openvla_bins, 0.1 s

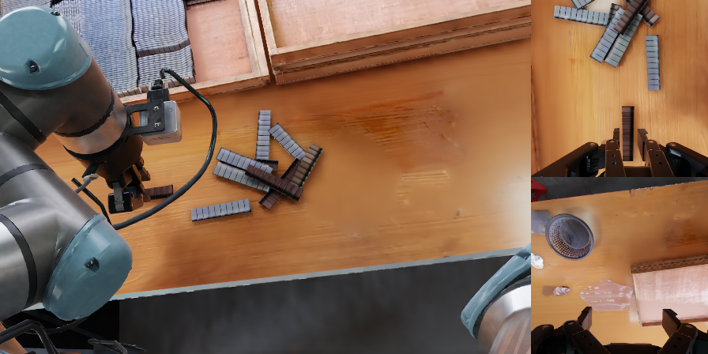R 405 -218 385, 9 -9 99, -100 2 9, 88. L -168 12 757, 8 40 91, 10 91 -41, 26. Camera 713, -9 -40 -91

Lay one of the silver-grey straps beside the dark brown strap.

128 128 128 128 128 128 255 128 128 128 128 128 128 95
